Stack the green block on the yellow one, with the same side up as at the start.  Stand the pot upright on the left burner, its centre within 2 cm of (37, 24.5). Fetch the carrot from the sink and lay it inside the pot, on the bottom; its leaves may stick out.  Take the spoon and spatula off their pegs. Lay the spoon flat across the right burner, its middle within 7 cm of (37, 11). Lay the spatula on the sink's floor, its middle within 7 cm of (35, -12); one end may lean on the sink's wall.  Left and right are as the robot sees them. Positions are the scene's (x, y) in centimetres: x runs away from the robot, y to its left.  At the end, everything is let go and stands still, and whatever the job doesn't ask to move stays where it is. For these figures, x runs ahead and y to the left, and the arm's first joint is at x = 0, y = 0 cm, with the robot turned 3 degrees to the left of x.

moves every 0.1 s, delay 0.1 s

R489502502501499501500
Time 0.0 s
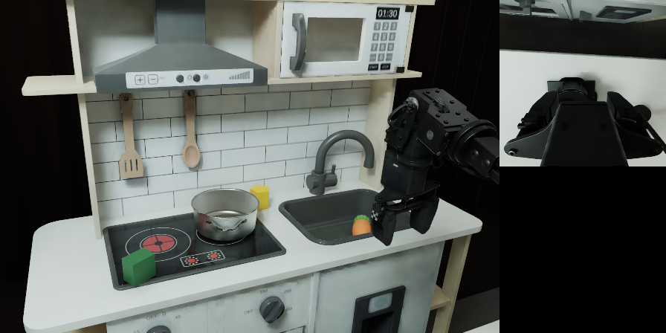C521 R550568369502600508411505455050

R479504503503497502500
R468505505505493503500
R463505505505492504500
R466505503504492503500
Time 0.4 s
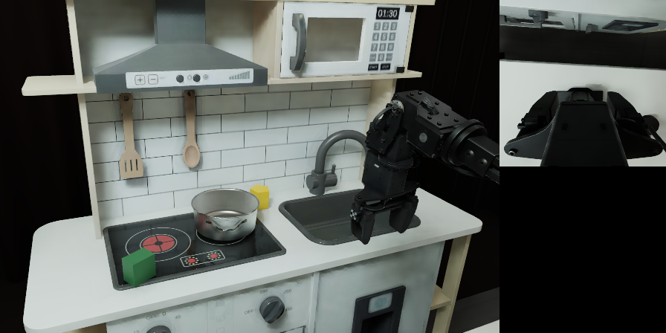C521 R540569371496599514412503453050

R466504503505493503500
R463503504506493504500
R461502504506492505500
R475501501504494503500
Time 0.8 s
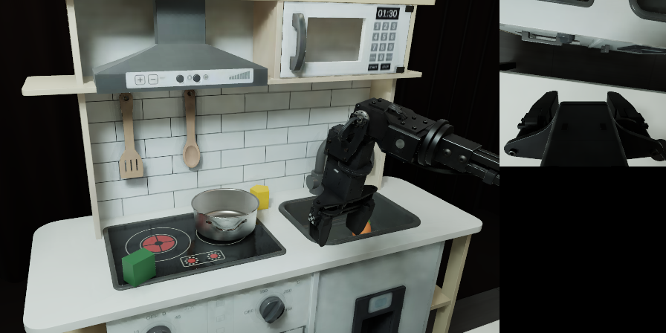C521 R526571373489597520415501447050

R475501502504495503500
R467501504506496504500
R461503504506494504500
R460504502506493504500
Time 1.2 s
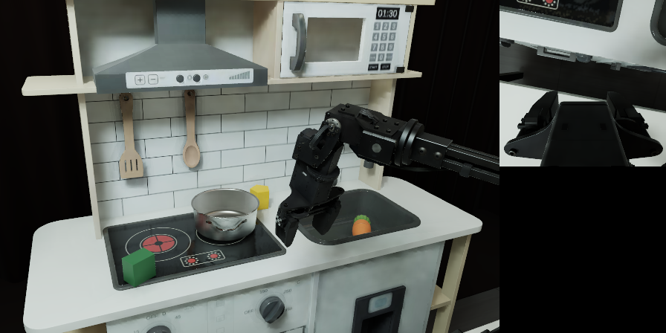C521 R515572374483595525418501442050

R461504502506494505500
R461504502505493505500
R461504503505494505500
R460504503506494505500
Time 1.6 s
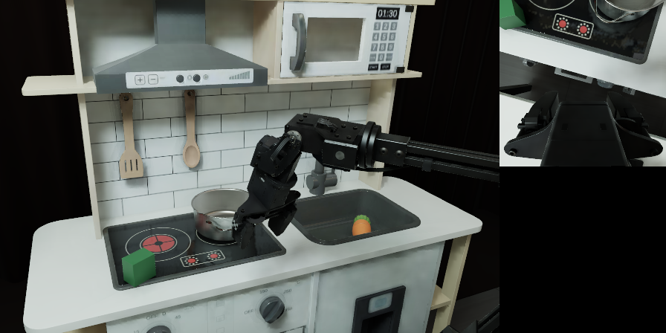C521 R500573376474592530423499437050

R460504502506494504500
R460504502506494504500
R460505502506494505500
R461505502505494505500
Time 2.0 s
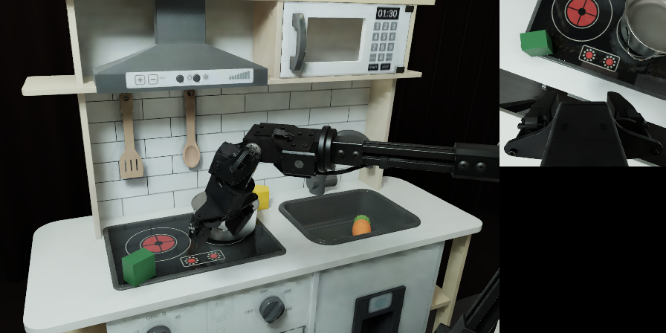C521 R486574378466587536427500431050

R461504502505494505500
R462505502505495505500
R466505501505496504500
R478503499503497502500
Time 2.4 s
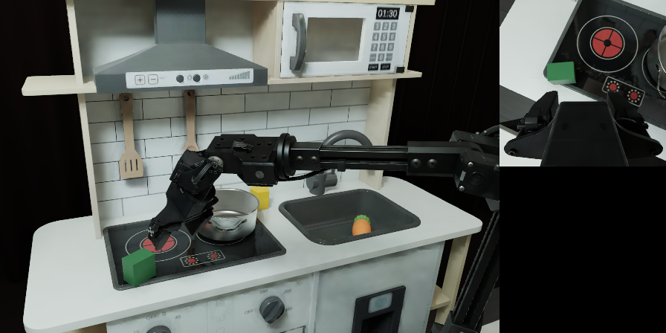C521 R472576380458582539432500427050

R482502498503497502500
R481501499503497503500
R481501499503497503500
R484501499502498503500
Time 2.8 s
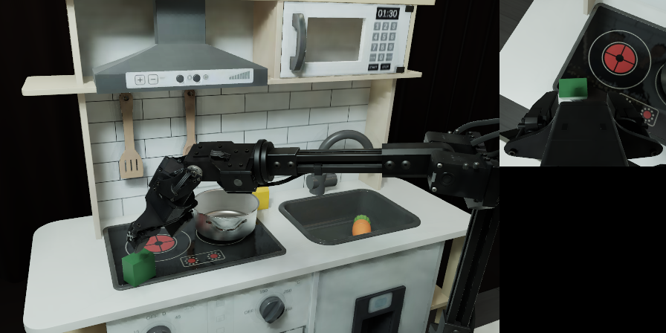C521 R466577380455580540434501425050

R489501499502498502500
R493503498
R495504498
R496505497501498501500
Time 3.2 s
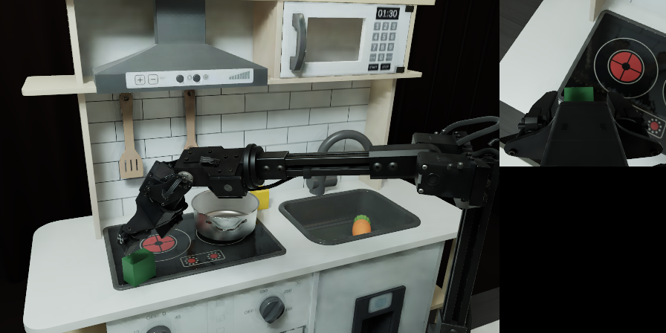C521 R463578381453578541435501424050

R497506497
R497508497
R498507497501499500500
R498503497
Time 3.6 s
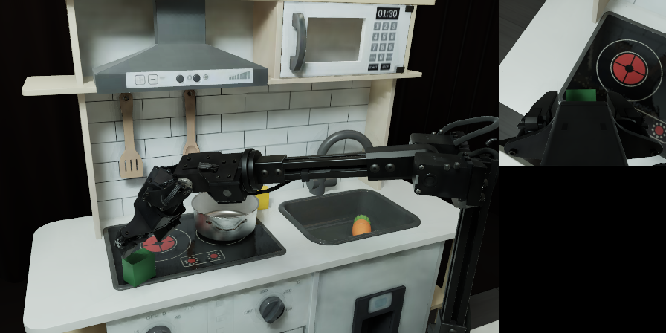C521 R463580381452577541436501423050

R498501497
R498500497
R498500497
R498500497
R498501497
R499500498
hold
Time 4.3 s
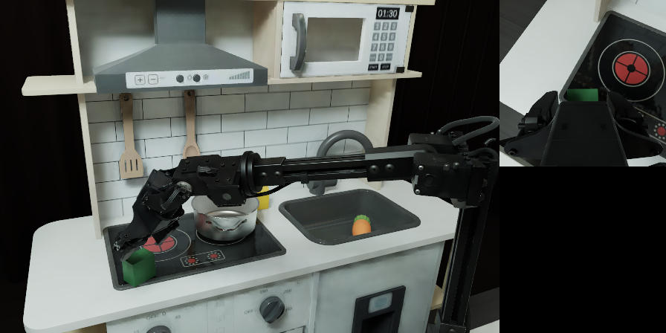C521 R462580380451577541436501423050

hold
R500508504
R500515509501499500500
R501513508
R501513506
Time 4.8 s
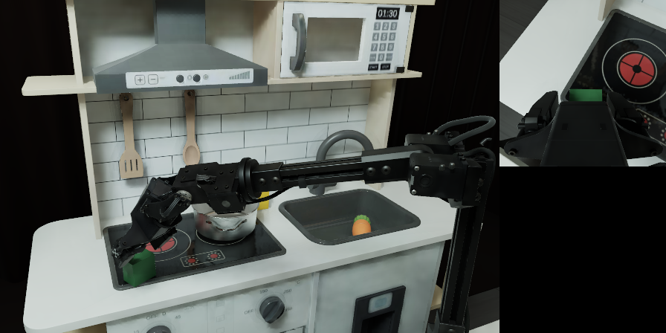C521 R461584380450577540438501422050

R500512507
R501513506500501500500
R501510506
R501507504
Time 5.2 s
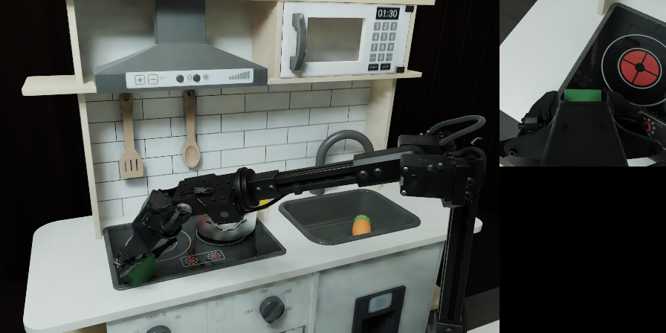C521 R461588381450576540438501421050

R501507504
R501509504
R500507504
R501504504500501499460
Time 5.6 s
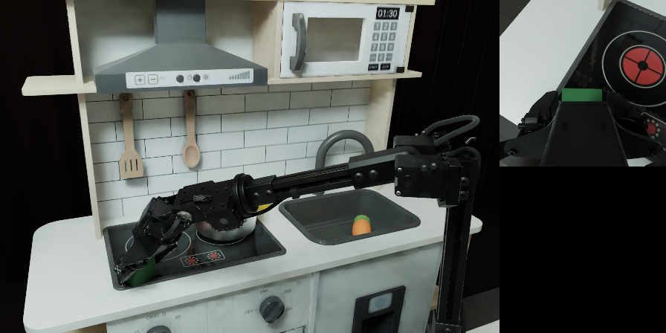C521 R461590382450576541438501421050

R501502503500501500460
R501500503500502500463
R501501503500501500463
R501500503500501500463
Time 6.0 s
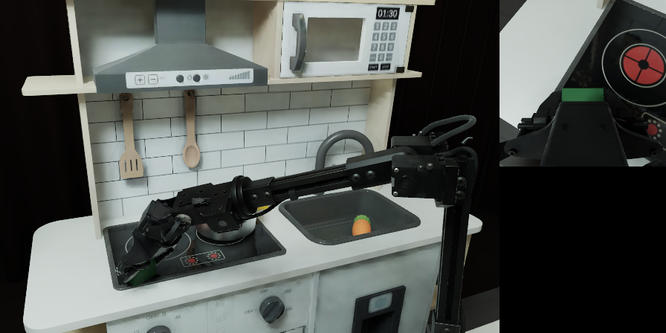C521 R461590382450576541438501422038

R500500500500500500490
R500501498
hold
hold
hold
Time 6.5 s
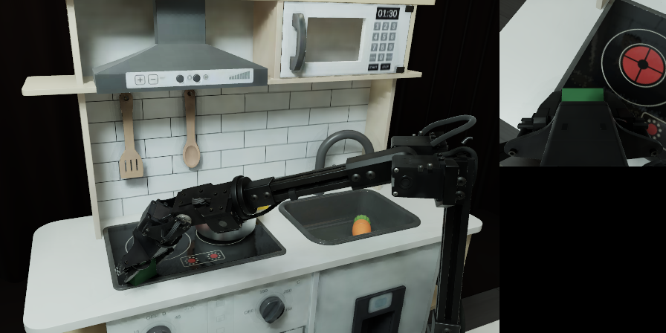C521 R461590382450576541437501422038

hold
R501484501500500501490
R501468501500500502490
R508457511500502502490
R513446522501503503490
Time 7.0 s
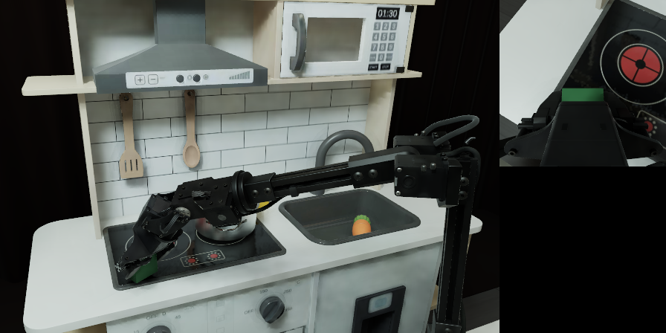C521 R461585382451577540438502421038

R520461530501504503490
R524479535500505503490
R525489534500504501490
R525489534501504502490
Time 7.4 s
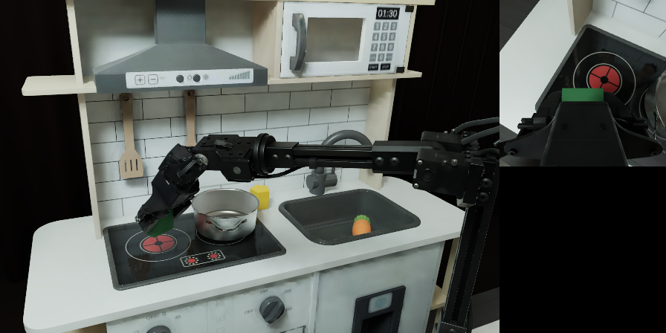C521 R469575393451576542436501423038

R525490534500504502490
R526490534500504502490
R518493523501503502490
R517494523500503501490
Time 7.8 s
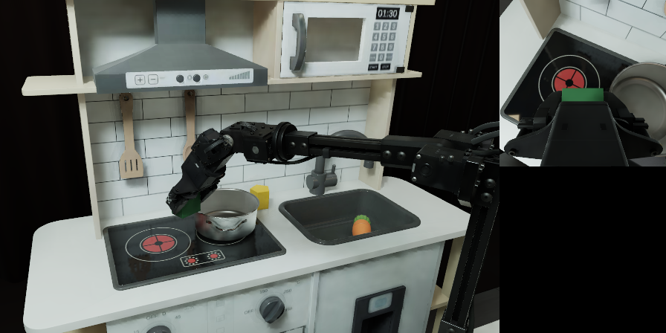C521 R477574405453577544433501426038

R519494527500502500490
R524496534499504500490
R517495524499504501490
R517496523499503500490
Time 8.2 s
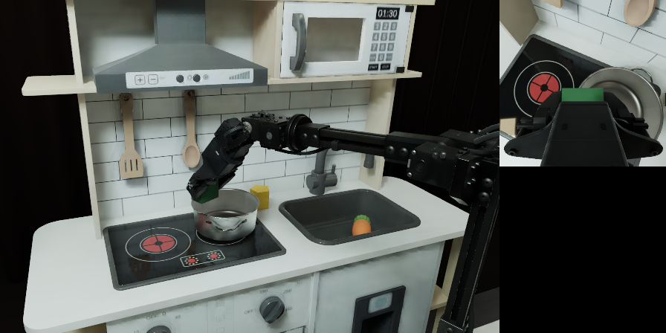C521 R484572414453576545431501427038

R519497527
R524496534500503500490
R518498524499504500490
R517497522499503500490
